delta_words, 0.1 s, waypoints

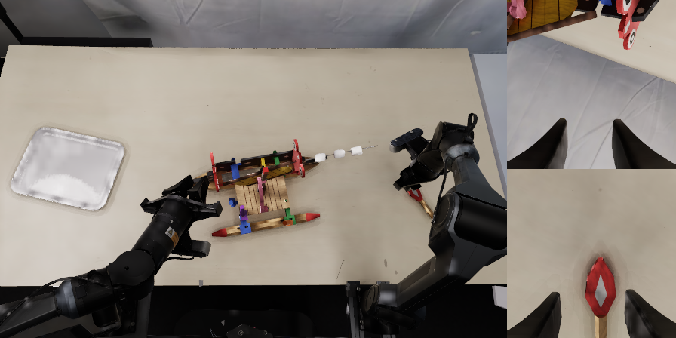R 424 879 293, 8 99 -9, 86 -2 50, 45. L -100 697 224, 33 46 83, -91 39 14, 29. Camera 933, 2 94 34, 100 -2 0

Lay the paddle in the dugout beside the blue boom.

R right 12 up 2 near 6 tipnear 2 open 1 L away 1 tipaway 0 close 1
